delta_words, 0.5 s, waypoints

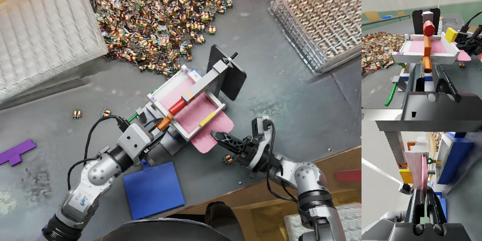R 76 629 154, -88 -9 47, -6 100 8, 5. L -39 613 171, 69 26 68, 68 10 -73, 16. Camera 718, 0 96 28, 100 0 0

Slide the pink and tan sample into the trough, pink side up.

R left 11 up 1 away 14 cw 1 close 5 L right 0 tipaway 0 close 16
